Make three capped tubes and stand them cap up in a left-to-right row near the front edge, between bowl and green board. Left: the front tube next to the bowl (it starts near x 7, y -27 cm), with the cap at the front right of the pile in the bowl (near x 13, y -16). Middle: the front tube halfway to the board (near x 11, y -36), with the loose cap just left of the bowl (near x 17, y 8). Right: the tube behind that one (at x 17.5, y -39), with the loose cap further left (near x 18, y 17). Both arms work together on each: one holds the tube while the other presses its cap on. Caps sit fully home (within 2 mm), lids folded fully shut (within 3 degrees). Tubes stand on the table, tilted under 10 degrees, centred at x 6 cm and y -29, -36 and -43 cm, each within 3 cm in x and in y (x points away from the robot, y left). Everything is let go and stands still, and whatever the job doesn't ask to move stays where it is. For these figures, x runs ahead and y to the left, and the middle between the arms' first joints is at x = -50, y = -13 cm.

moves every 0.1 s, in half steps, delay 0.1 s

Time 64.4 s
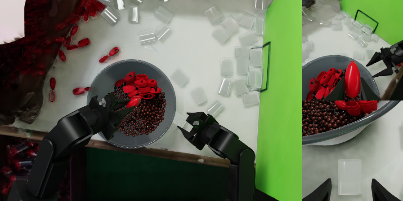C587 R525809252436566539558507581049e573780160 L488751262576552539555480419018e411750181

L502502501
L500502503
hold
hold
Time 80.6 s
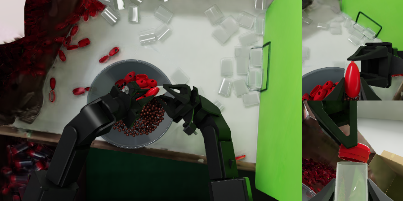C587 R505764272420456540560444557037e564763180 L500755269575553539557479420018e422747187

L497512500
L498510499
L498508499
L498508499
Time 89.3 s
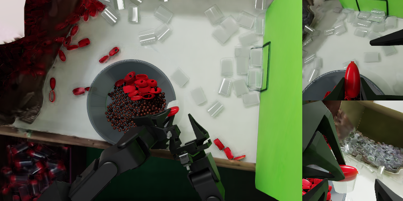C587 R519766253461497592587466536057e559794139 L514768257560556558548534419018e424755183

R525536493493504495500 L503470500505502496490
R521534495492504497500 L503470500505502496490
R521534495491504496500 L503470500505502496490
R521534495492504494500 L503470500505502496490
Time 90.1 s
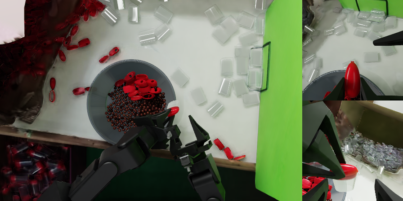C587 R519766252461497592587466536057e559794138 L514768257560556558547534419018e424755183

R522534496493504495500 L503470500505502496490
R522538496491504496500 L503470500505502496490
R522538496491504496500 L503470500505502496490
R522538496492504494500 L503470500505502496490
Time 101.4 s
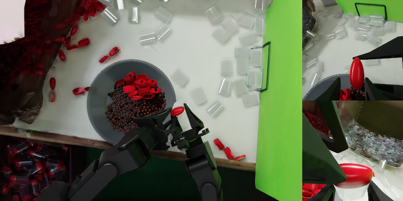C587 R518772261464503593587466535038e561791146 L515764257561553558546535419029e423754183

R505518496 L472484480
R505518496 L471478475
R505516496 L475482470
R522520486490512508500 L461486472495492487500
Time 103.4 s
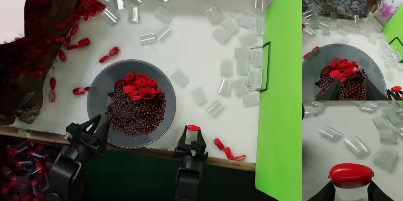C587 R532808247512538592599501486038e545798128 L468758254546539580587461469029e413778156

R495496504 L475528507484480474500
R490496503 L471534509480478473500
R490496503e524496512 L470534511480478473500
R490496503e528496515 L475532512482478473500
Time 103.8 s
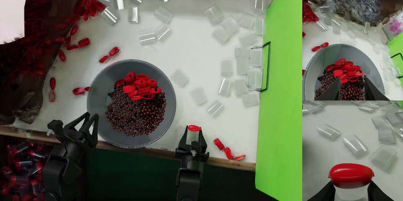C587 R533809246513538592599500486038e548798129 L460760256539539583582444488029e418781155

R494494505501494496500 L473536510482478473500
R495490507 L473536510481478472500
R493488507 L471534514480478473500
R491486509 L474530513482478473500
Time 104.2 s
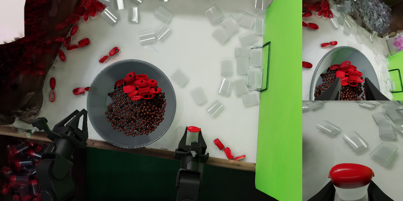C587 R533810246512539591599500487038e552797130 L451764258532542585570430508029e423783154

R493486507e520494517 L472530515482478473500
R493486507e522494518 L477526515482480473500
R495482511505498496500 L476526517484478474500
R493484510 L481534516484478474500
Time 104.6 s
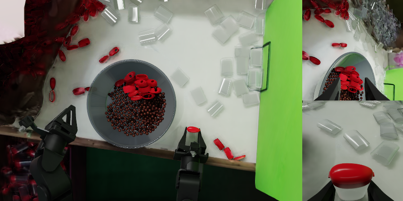C587 R533810245512539591599500487038e554797131 L443769261525547585554421528029e427784156

R489484509 L490544515482480473500
R491488509e514494515 L492552514481482475500
R491488509e516494516 L494554515481482475500
R493486510 L498560516480480473500
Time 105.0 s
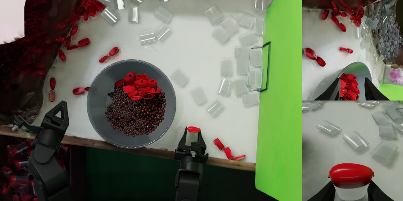C587 R533810245512539591599500487038e555797131 L437775263520552583534417544029e433783158

R497488508 L506566516480482473500
R494488508 L514574515480484476500
R494488508 L514580512480482476500
R494488508 L521582512480486476500
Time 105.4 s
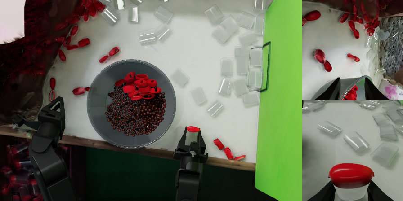C587 R533810246512539591599500487038e556796132 L433786266515558580514419557029e439782161

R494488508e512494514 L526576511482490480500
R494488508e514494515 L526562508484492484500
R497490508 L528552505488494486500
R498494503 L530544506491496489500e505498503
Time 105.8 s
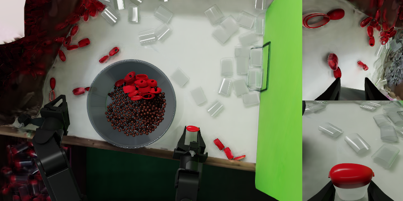C587 R532809246512538592599500487038e558796133 L433798268514564576499424565029e443781163

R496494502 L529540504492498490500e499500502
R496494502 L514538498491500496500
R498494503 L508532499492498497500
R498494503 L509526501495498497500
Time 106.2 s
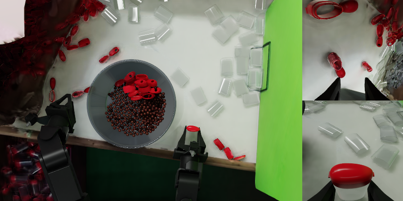C587 R532809246512538592599500487038e558796133 L436803269515566574492426567029e444781163

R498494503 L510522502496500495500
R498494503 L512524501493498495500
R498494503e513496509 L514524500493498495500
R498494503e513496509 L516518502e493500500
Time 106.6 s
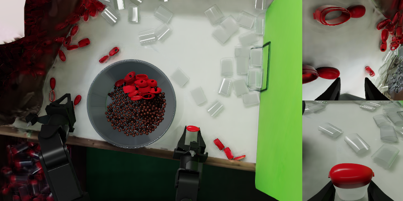C587 R532809246512538592599500487038e558796133 L435806270514567573490428569029e444780164

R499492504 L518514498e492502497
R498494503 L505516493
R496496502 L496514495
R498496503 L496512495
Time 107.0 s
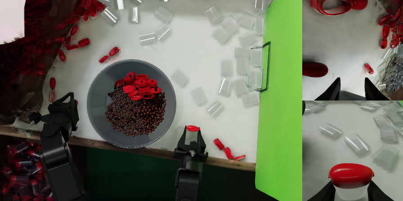C587 R532809246512538592599500487038e559795134 L438806271517566573487428568029e444780164

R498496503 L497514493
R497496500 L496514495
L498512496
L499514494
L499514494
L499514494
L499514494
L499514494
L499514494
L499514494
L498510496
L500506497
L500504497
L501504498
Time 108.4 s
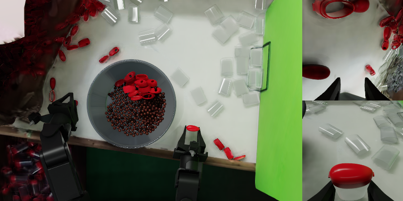C587 R532808246512538592599500487038e559795134 L437807270516567572488429569029e443781164

L501504498
L501504498
hold
L501504498
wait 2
L495498494507506515500
L488494489512512528500
L487492484514516532500
L485480490519516533500
L489472495519516533500
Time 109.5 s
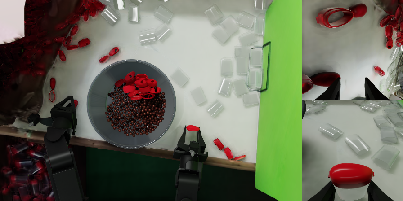C587 R532808246512538592599500487038e559795134 L435809268510565575508424565029e440784159

L493476493518516530500
L494478491516518529500
L490482486514518529500e455510471
L489482488516520529500e451506473
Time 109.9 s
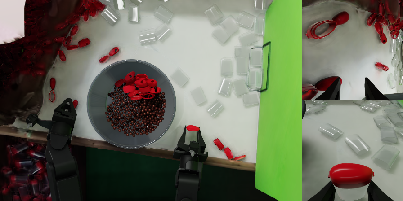C587 R532808246512538592599500487038e559795134 L434807266506559580533423554029e435787153

L491480489516522529500
L492486487512520528500
L496484488513522526500
L494484488513524526500
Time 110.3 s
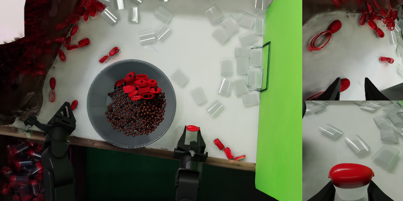C587 R532808246512538592599500487038e559795134 L432806264507553585556428541029e425787148

L490488486510524527500
L490490486510524527500
L495488487510524527500
L494494484509526526500
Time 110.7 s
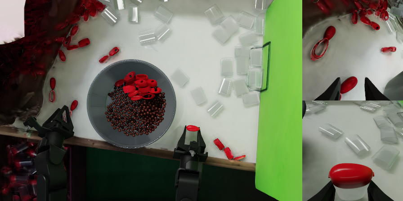C587 R532808246512538592599500487038e559795134 L430805261511549586575439525029e416786144

L494496484507528525500
L489496485508526527500
L490496486509526526500
L492498487505526523500
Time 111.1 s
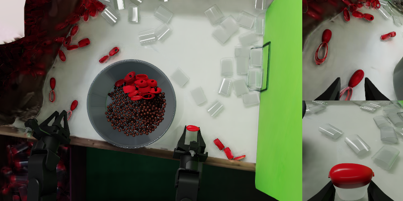C587 R532808246512538592599500487038e559795134 L429805258520547586589454505029e406783141

L491500489504526525500
L488502489502526526500
L490506490500526524500
L491502496501528523500
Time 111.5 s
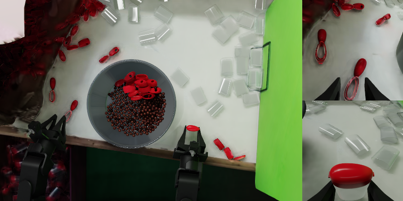C587 R532808246512538592599500487038e559795135 L428806255528549582594471485029e397778140

L490498500501528523500
L487498501498526523500
L488500499497526522500
L492502501497528522500
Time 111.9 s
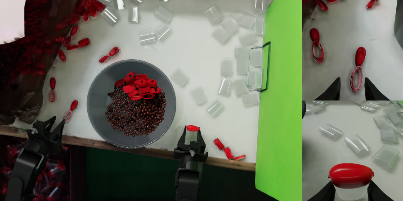C587 R532808246512538592599500487038e559795135 L428808253537556574592486464029e391771142

L492504504495528521500
L490504508493526520500
L490504508492526521500
L490500508496514512500
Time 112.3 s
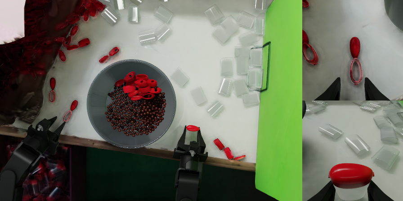C587 R532808246512538592599500487038e559795135 L428810252543565563583498445029e387765148

L491494509
L496494502
L500494503
L499492504
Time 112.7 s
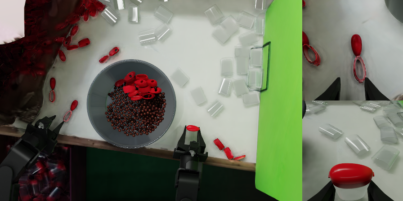C587 R532808246512538592599500487038e559795135 L426810252543567560581500442029e387762150

L502492504
L500494503
L500494503
L500492503
L500492503
L501492506
L502492504
L500494503
L500494503
L500492503
L500494503
L500492503
L502492504
L502492504
L502492504
L502492504
L500492503
L500492503
L500492503
L501492506
R502500501 L507492505500498500505
R505500503 L511498505500498500505
R506500502 L523496506504500498500
R508498503 L527494507
R506500502 L532498503502498497500
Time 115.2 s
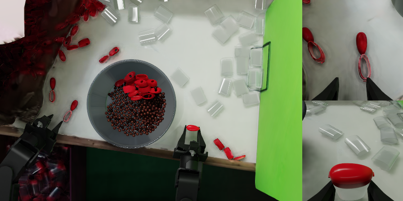C587 R532808247512538592599500487038e559795135 L425811253540568561583501444033e387762150

R507500500 L539500503501496496500
R507500500 L548502502502498494500
R509502501 L550500506503500495500
R503506502 L545498505503500495505
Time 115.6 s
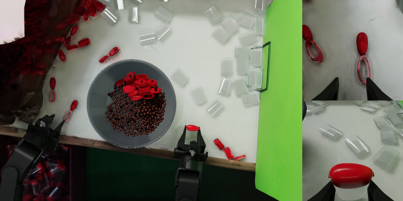C587 R532808247512537592599500488038e559795135 L426812253537568563586501448033e388764150

R499508502 L543496506503498495505
R500512503497500500500 L538496502
R502516501 L536494501502504494500
R502518501496502499500 L529490504501504496500
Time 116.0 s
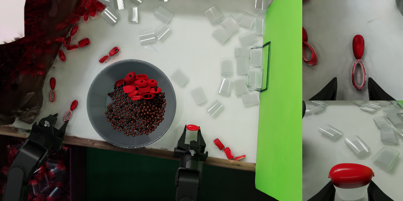C587 R532809247512538592599499488038e559795135 L428813254536568564587501450037e390766150

R502518501 L527490504
R499512502 L525488506503502495500
R497506500e504498505 L527490504503502495500
R497506500e504498505 L528488505503504495500
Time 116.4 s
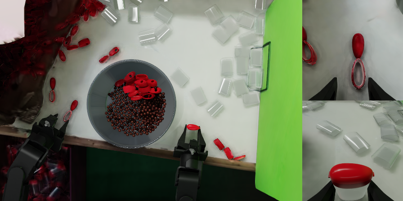C587 R533811247513539591599499487038e559795135 L428814253535569563587501450037e390766150

R497504500 L528488505503504495500
R503506500 L527490504
R506506499 L525490506
R506506499 L525490506
R506506499 L524490504
R506506499 L524490504
R506506499 L525490506
R503506500 L525490506
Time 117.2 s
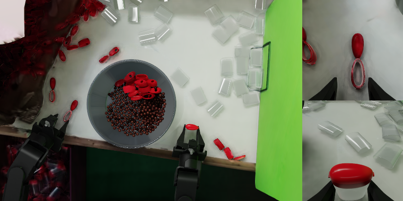C587 R532810247512539591599499487038e559795136 L429814253536569563587501450037e390766150

R501506498 L524490504
R500504500 L525490506
R500504500 L524490504
L527490504
R501504498 L525490506
R500504500 L525490506
R500504500 L525490506
R500504500 L527490504
R501504498 L524490504
R501504498 L521490505
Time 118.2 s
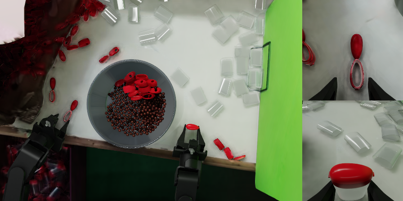C587 R532811247512539591599499487038e560795136 L429814253536569563586501450037e390766150

L519490504
R501504498 L518490503
R501504498 L519490504
L518490505
L523492506
L527496510
L527500510
L524504507
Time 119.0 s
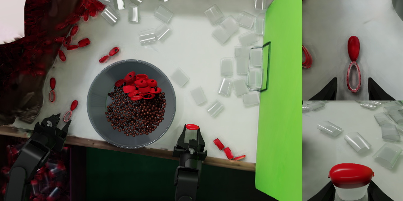C587 R532811247512539591599499487038e560795136 L431814254537568563586501449037e391766151

L513508506
L508512506
L510512507
L513512506
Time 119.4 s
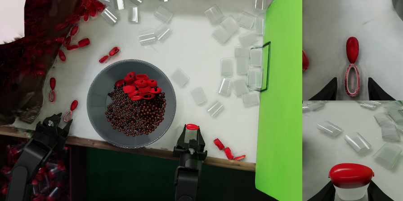C587 R532811247512539591599499487038e560795136 L431815254537567564586501450037e392767151

L514512505
L514512505
L514512505
L514512505
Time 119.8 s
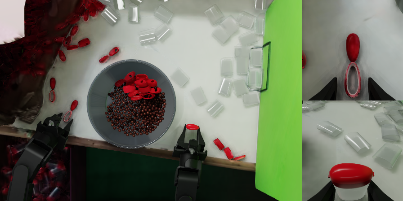C587 R532811247512539591599499487038e560795136 L431818255537567564586501450037e392767151

L515512503
L516512502
L500500500500500500500
hold
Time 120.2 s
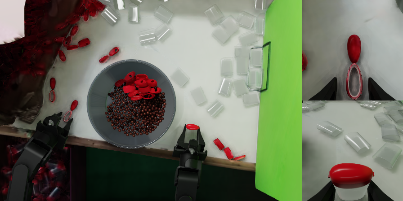C587 R532811247512539591599499487038e560795136 L431818255537567565586501449038e392767152

hold
L503498502
R497500500499500502519 L503498502500500500475
R496498499499500502519 L502498501500500500475
R498490486500500500511 L502498501500500500487
R497478473 L502498501500500500495
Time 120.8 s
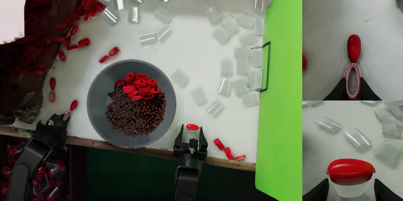C587 R532813247513541590599499487056e560795135 L431818255537567565586501449018e392767152

R495466462 L502498501501500498495
R483462454504496501500 L503498502501500498495
R481456455506496502500 L492478494500500500505
R481452457509498501500 L479460488
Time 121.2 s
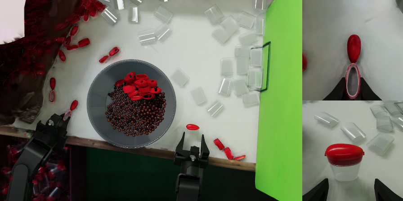C587 R533810240513543589599498486056e562796131 L431817255537567564586501449018e392767151

R481430475517498490492 L480430486506504502500
R477410491527498480492 L478414487508508506500
R474402502531496477488 L487392491511516508500
R476406503531496477492 L491378496513520509500
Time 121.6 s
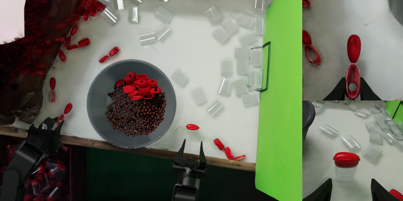C587 R532800236518532593598487485045e562796128 L428807251538568563584503446018e387763148

R481406506532496476488 L492368501516520509500
R483410507531496477492 L492362504518520510500
R484420506529494476488 L509380501515524513500
R487424505529494476493 L523396502512524514500
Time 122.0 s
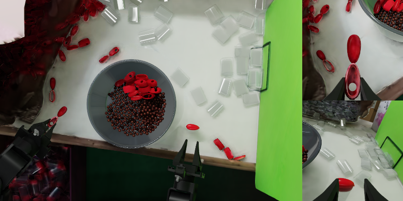C587 R530787237521511597594471483028e564796131 L426786250542567561574513435018e380755149

R489434505526496477494 L544414507512524511500
R489440505524496480500 L554430506512524511500
R488454504519496484500 L549454503508518510500
R492462504519496484500 L561460507507518507500
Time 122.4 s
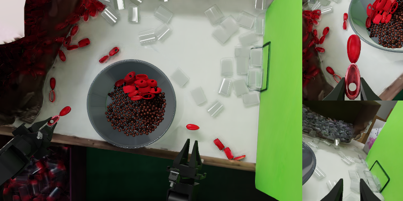C587 R529777238519493598589458480020e567794134 L432771251544567559563524426018e379749154

R492462504520496482500 L582464509508522510500
R494462505517496483500 L586464509509522509500
R494464505516496484500 L586466509509522509500e540500548
R492464504520496482500 L581472510508522510500
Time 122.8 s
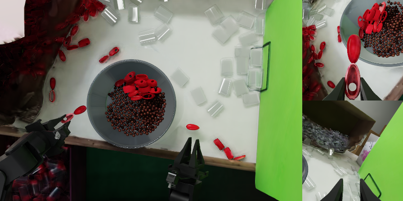C587 R530772239515480597583449477020e570793136 L443766253546569556551531420018e384747161

R492468504520496482500 L590470515507522507500
R494474505517496480500 L582474516508520510500
R495474507515496482500 L577478515506518509500
R498472506517496483500 L577480515505518511500
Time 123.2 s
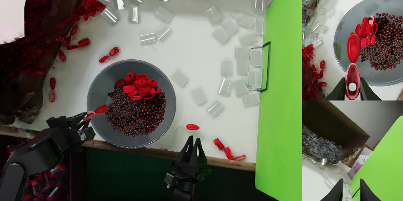C587 R530769240510468594576441472020e573791138 L458761255549570553536539415018e391745170

R493476503512496489500 L554486511503512507500
R493482503512496489500 L554482511504512505500
R490478503516494484500 L558486511506514509500
R494480508517494480500 L581476513506518509500
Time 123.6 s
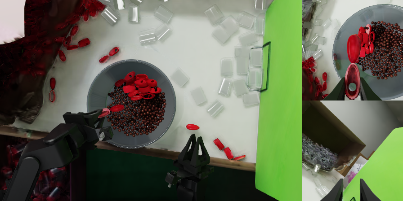C587 R531767241505460592570436469020e576790140 L468759257548572550526544414018e397742177

R497480505514496488500 L564478506504514505500
R495484504511496488500e501496508 L556482510503512507500
R490480503516494484500 L557486513505514511500
R500480507517496483500 L577478515505518511500
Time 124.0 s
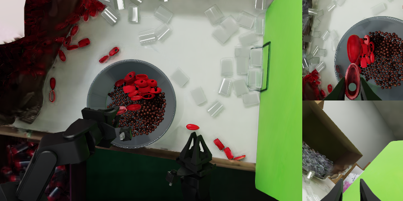C587 R530766242496453588564431466020e578788141 L479756259548573548514547413018e405738183

R506480509512500489500 L563478505504514505500
R504480505512500489500 L555482509503512507500
R498478503516496484500 L555486512505514511500
R503478510515496482500 L577480515505518511500
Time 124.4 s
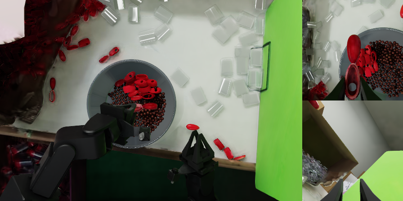C587 R531765243490447584557428461020e579787143 L490753260548575545502551414018e413733189

R501480506511498488500 L565478504504514505500
R497480505512498489500 L553482508503510507500
R492478504516494484500 L555486512505514511500
R496478512517496483500 L571482513504516512500
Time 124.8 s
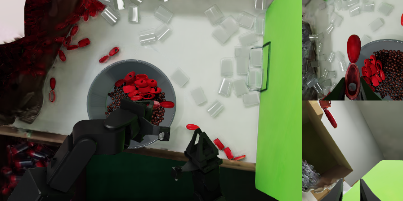C587 R533763245483442580550425456020e582785145 L501750262548577543490553416018e423726194

R495480507514498488500 L564476503504514505500
R488480511512494484500 L527488504
R480472511518490474500 L497504505
R484462523522492472500 L492508504
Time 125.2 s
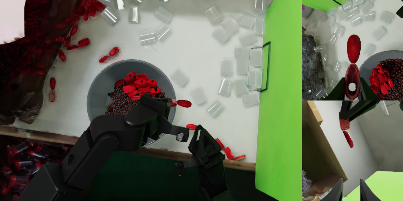C587 R533762247473438574541424451020e583782149 L511745263549577541482555419018e431719197

R482464526520494475500 L494504501
R477472518514494480500 L494504501
R478480511506496492500 L497504500
R478482507 L497504500
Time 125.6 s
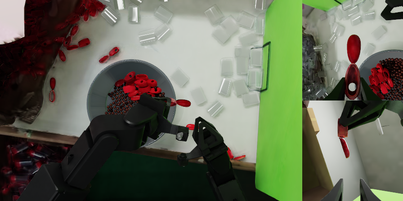C587 R532757252462436566531423444020e585777156 L511746263549577541482555418018e431719197

R474484502 L497504500
R474480502 L497504500
R473480503 L497504500
R473480500 L497504500
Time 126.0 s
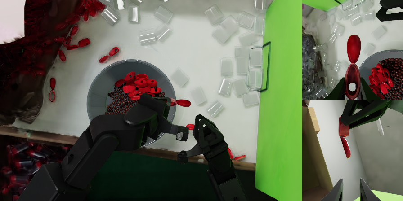C587 R532756253462436567530423444020e585776157 L511746263549577541482555418018e431719197

R472478502 L496504502
R472478502 L497504500
R473478500 L497502500
R475482497
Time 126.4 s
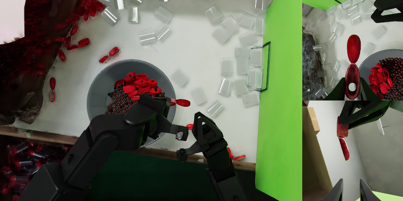C587 R531754255462436567530423444020e584776159 L511746263549577541482555418018e431719197

R475488494
R475488494
R475488494
R476488496
R477486494
R483488496
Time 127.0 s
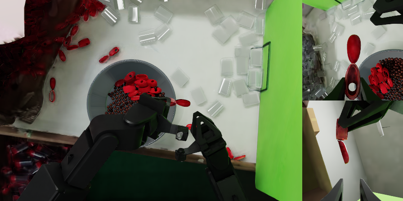C587 R530754255461436566530423444020e583776159 L511746263549577541482555418018e431719197

R486488495
R486488495
R486488495
R486488495
R486488495
R488492496
R491492496
